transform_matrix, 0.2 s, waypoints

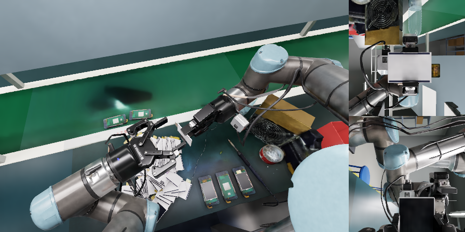R 398 -56 305, -35 94 -2, -1 2 100, 44. L 391 -23 357, 33 -94 0, 94 33 0, 78. Camera 224 23 735, 48 -13 -87, -26 -97 0
right matrix: -0.936 -0.006 -0.351 0.398 -0.351 0.020 0.936 -0.056 0.001 1.000 -0.021 0.305; gripper: 0.044
left matrix: -0.002 0.943 0.333 0.391 0.004 0.333 -0.943 -0.023 -1.000 0.000 -0.004 0.357; gripper: 0.078

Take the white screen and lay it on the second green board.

right matrix: -0.907 -0.044 -0.419 0.362 -0.421 0.133 0.897 -0.058 0.016 0.990 -0.140 0.275; gripper: 0.034
left matrix: -0.002 0.943 0.332 0.391 0.003 0.332 -0.943 -0.023 -1.000 -0.001 -0.004 0.357
